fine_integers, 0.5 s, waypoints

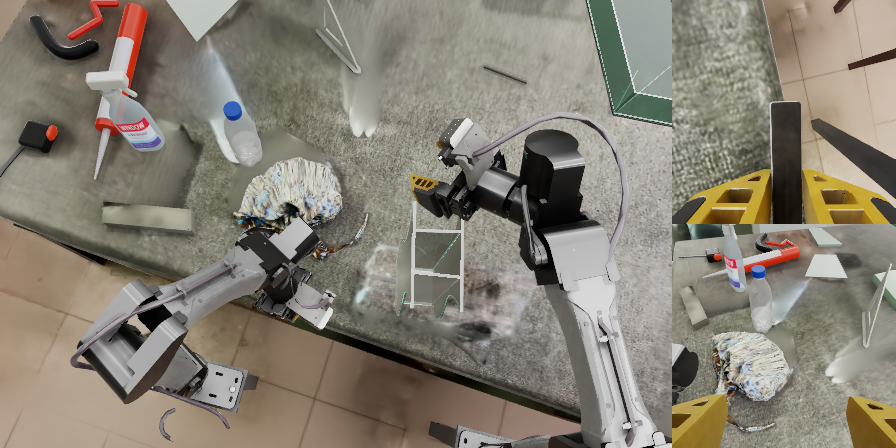R 381 -24 359, 38 82 -43, 92 -40 5, 60. L 177 143 21, -19 -30 -94, -95 28 11, 14. Camera 52 34 1051, 29 7 -96, 24 -97 0
38139,-2392,35855,-18837,-12782,-12287,6010,17704,14291,2057,16994,-22205,1755,1378

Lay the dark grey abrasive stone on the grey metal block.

38127,-2390,35869,-18857,-12774,-12275,6110,19364,13364,7189,17022,-22680,2899,0
